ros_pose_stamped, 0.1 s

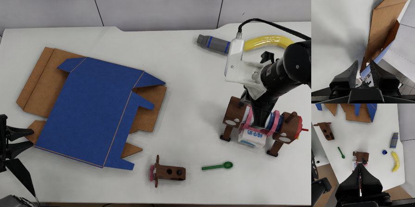R 266 -190 228, 13 21 -97, 97 -23 8, 0. L 227 382 64, 41 -64 -64, 71 -22 67, 33. Camera -11 -21 851, 40 5 -92, 1 -100 -5
right_pose: {position: {x: 0.2658, y: -0.1902, z: 0.2280}, orientation: {x: -0.777, y: -0.617, z: -0.115, w: 0.043}}
right_gripper: {position: 0.0000}
left_pose: {position: {x: 0.2268, y: 0.3825, z: 0.0640}, orientation: {x: 0.780, y: 0.462, z: 0.016, w: 0.422}}
left_gripper: {position: 0.0326}

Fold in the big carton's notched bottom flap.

right_pose: {position: {x: 0.2663, y: -0.1447, z: 0.2301}, orientation: {x: -0.770, y: -0.616, z: -0.152, w: 0.063}}
left_pose: {position: {x: 0.2277, y: 0.3703, z: 0.0559}, orientation: {x: 0.782, y: 0.459, z: 0.013, w: 0.422}}
left_gripper: {position: 0.0322}
